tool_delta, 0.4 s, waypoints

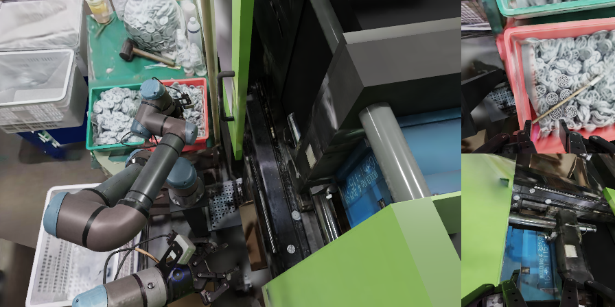R -6 760 100, 78 50 37, -43 0 90, 52. L -207 1171 700, 20 97 13, 9 -15 98, 42. Camera 1318, 0 90 43, 100 0 0

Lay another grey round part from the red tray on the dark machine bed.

R500500500500500500499 L566558577513521455499
